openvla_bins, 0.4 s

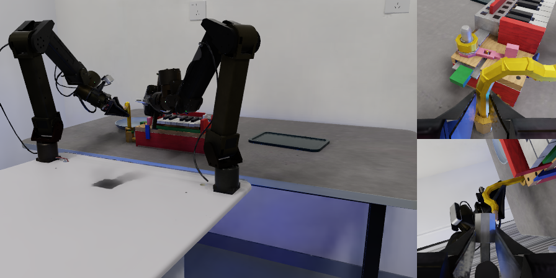R -203 -120 1213, -56 -5 83, -13 99 -2, 20. L -303 -90 1374, 86 48 15, 4 24 -97, 13. Camera 371, -1 -97 -26

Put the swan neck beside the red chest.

128 128 128 128 128 128 26 128 129 132 130 169 141 0
